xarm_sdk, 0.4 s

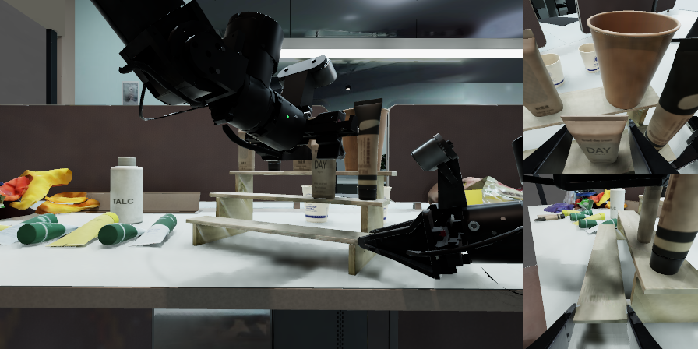R 317 -134 39, 54 83 -17, 84 -55 -1, 49. L 405 -88 144, 70 -65 -29, -68 -73 -1, 49. Camera -38 -5 116, 100 2 0, 2 -100 0
right.set_servo_cartesian([317.1, -134.3, 39.0, -177.1, -80.4, 54.0])
right.set_gripper_position(473)
left.set_servo_cartesian([405.1, -88.1, 143.9, -179.0, -73.3, -44.2])
left.set_gripper_position(477)

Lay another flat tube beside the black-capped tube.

right.set_servo_cartesian([317.2, -134.4, 39.0, -176.6, -80.4, 53.4])
right.set_gripper_position(403)
left.set_servo_cartesian([408.8, -88.6, 144.2, -179.0, -73.4, -43.8])
left.set_gripper_position(339)
